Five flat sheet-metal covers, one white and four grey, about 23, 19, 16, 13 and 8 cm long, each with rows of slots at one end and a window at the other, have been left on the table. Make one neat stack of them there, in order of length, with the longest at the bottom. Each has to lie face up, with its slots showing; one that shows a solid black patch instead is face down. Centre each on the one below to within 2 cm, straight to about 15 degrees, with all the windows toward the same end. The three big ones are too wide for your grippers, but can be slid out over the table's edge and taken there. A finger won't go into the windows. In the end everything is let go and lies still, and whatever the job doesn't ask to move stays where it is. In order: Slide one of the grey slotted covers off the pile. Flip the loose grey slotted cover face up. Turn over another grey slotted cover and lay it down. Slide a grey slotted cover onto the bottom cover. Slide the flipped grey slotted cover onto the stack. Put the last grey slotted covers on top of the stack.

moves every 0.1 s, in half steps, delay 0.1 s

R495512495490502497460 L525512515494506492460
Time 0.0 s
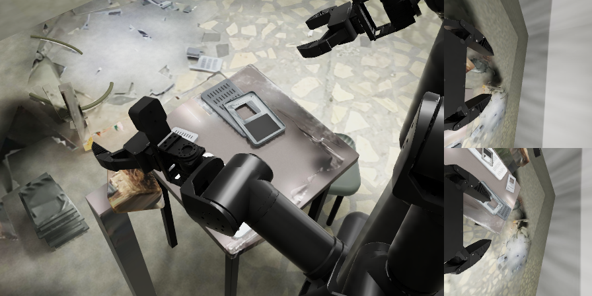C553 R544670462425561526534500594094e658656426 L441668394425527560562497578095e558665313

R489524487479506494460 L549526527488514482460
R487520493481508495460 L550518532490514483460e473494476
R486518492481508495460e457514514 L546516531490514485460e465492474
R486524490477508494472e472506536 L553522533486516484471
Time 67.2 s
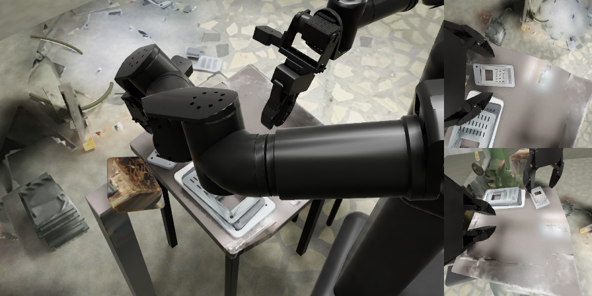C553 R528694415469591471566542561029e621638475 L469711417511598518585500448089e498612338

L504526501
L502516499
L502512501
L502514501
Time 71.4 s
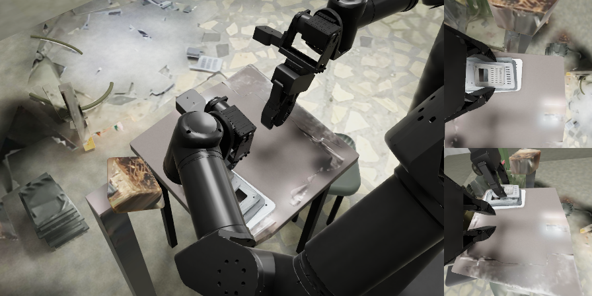C553 R528694415469591471566542561029e621638475 L496707388489598515576499565067e513639303

L512498487501494502490e494484474
L509498488
L511498488499496502490
L511500488
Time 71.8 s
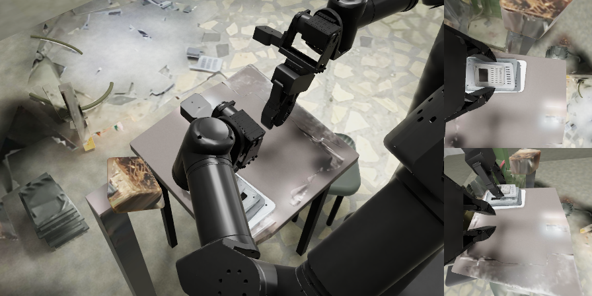C553 R528694415469591471566542561029e621638475 L498706385486598515573500569067e513638299

L513500489500496500490
L506498493e493486486
Le492486492
L498496499
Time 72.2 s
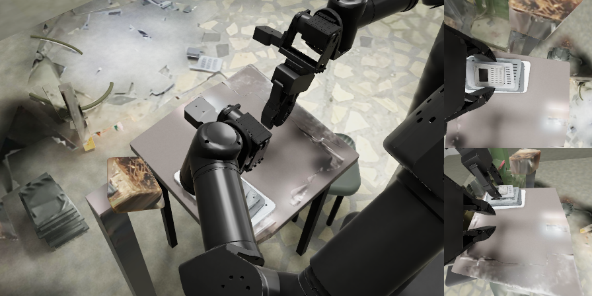C553 R528694415469591471566542561029e621638475 L500707383486598514571500570067e514637296

hold
hold
L499506502
L499512502
L499516502
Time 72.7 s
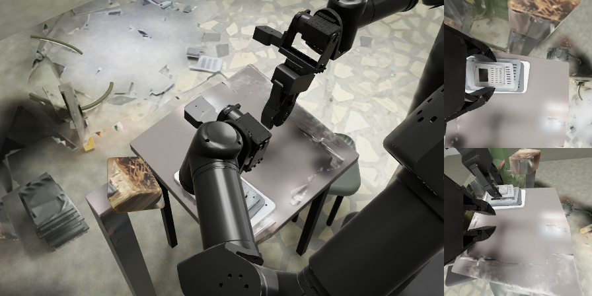C553 R528694415469591471566542561029e621638475 L499707383485598514571500570067e513636296

L502516501
L502510501e494492498
L502510501e492490498
L496510499
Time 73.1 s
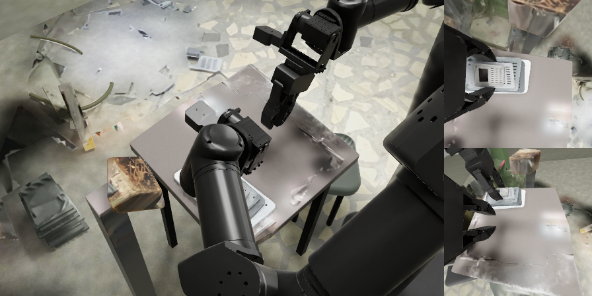C553 R528694415469591471566542561029e621638475 L500710384486598514571500570067e513637297

L498508499
L498504499
hold
hold
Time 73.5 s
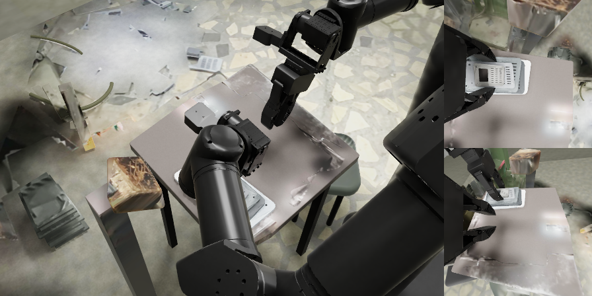C553 R528694415469591471566542561029e621638475 L499711383486598514571500570067e513636297

hold
L502500501500502500520
L502498501500502500520
L500480500500500500517
L499462502502500501508
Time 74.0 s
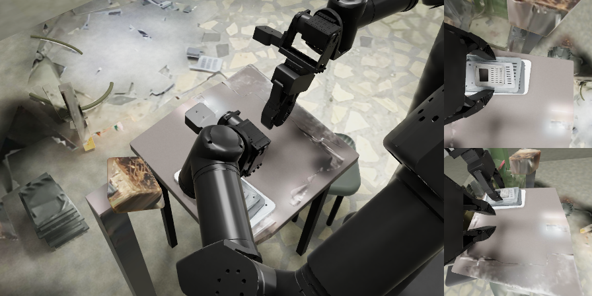C553 R528694415469591471566542561029e621638475 L500711383486598514572500570081e513636296

L498440499
L502428494
L505416489e475452479
L510410486e471442476
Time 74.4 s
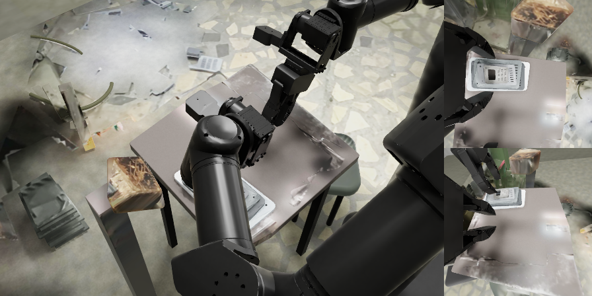C553 R528694415469591471566542561029e621638475 L501699382487598515571499570086e511632294

L503444490
L500482500
hold
hold
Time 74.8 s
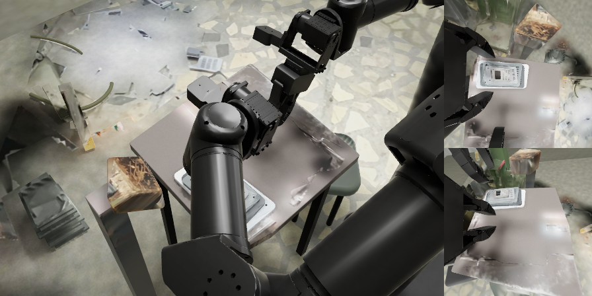C553 R528694415469591471566542561029e621638475 L502690381486598515572500570086e508626292

hold
hold
hold
hold
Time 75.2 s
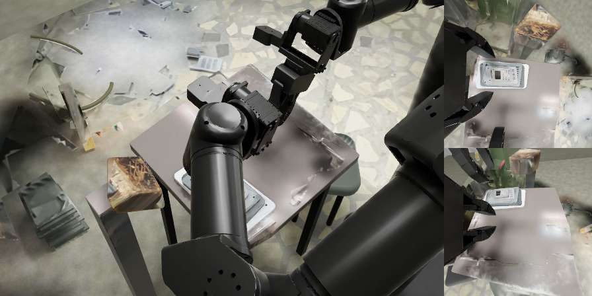C553 R528694415469591471566542561029e621638475 L502690381486598515572500570086e508626292

hold
hold
hold
hold
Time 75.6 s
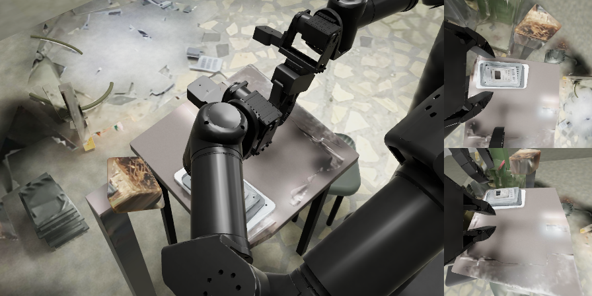C553 R528694415469591471566542561029e621638475 L502690381486598515572500570086e508626292

hold
hold
hold
hold
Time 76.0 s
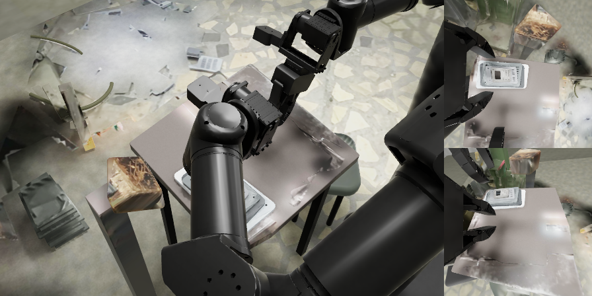C553 R528694415469591471566542561029e621638475 L502690381486598515572500570086e508626292

done
